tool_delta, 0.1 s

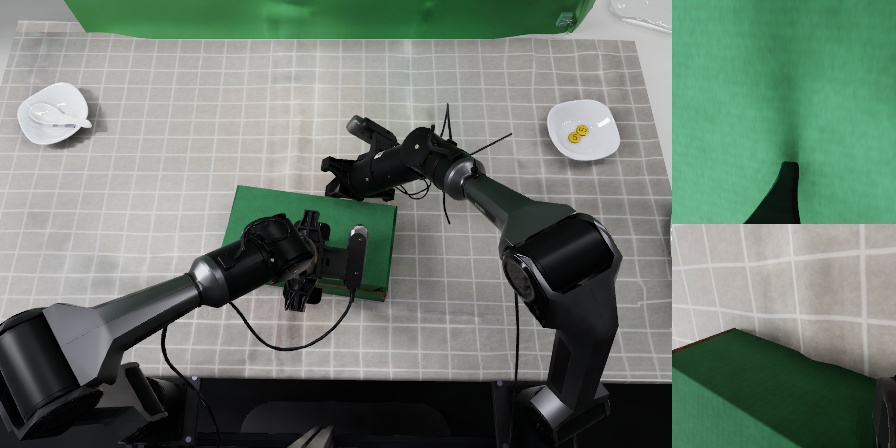R -19 804 352, -64 76 9, 76 65 -11, 0. L -47 763 206, 11 98 18, -15 19 -97, 64. Camera 856, -2 94 34, 100 2 0

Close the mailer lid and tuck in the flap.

R502502499500500500500 L501515497488500499507
